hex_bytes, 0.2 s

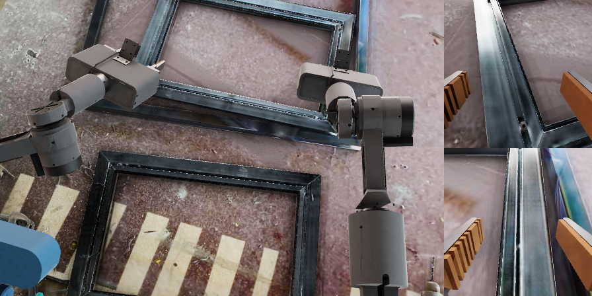R 228 913 567, 15 70 70, 98 0 -21, 50. L -137 907 592, 39 58 71, 88 -1 -48, 61. Camera 960, 1 91 41, 100 -1 0

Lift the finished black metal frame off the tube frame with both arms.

8047F78048008008004478037E98048008008001D0
